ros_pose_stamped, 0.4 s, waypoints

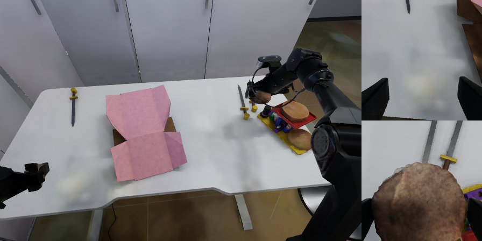R 494 -341 149, 48 5 -88, 10 -100 -1, 93. L 197 325 216, 71 9 -70, 12 -99 -1, 70. Camera -15 -10 607, 65 -5 -76, -7 -100 0
right_pose: {position: {x: 0.4939, y: -0.3409, z: 0.1486}, orientation: {x: -0.968, y: -0.045, z: -0.246, w: 0.017}}
right_gripper: {position: 0.0930}
left_pose: {position: {x: 0.1969, y: 0.3247, z: 0.2160}, orientation: {x: -0.921, y: -0.054, z: -0.385, w: 0.026}}
left_gripper: {position: 0.0696}

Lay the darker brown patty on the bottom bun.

right_pose: {position: {x: 0.4406, y: -0.4488, z: 0.1619}, orientation: {x: -0.955, y: 0.154, z: -0.251, w: -0.037}}
right_gripper: {position: 0.0887}
left_pose: {position: {x: 0.1962, y: 0.3251, z: 0.2161}, orientation: {x: -0.922, y: -0.058, z: -0.381, w: 0.023}}
left_gripper: {position: 0.0701}
